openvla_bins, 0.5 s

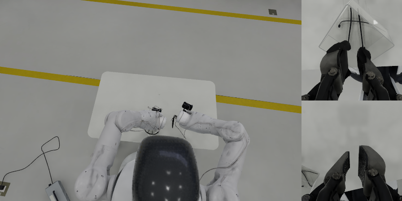R 223 148 1323, 7 13 99, 89 45 -12, 12. L 8 198 1334, -12 30 95, 94 35 1, 10. Camera 1359, 2 -42 -91

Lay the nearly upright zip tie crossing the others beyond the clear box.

128 128 128 128 128 128 26 133 141 144 107 134 94 21
